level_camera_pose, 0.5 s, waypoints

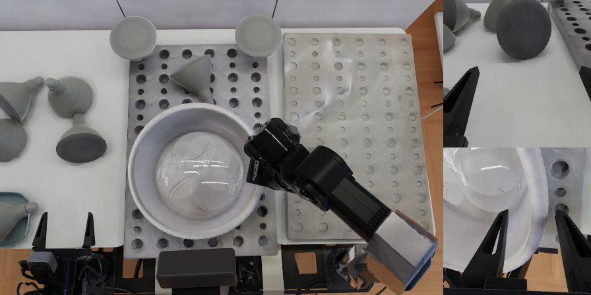R 90 718 80, -25 97 6, 95 25 -20, 45. L -342 774 -6, -1 8 100, 100 -1 1, 97. Camera 868, 1 98 20, 100 -1 0
R522679270475597506595525480045 L415693248499508600600499501097

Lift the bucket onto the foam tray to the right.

R520688270475597506595526481045
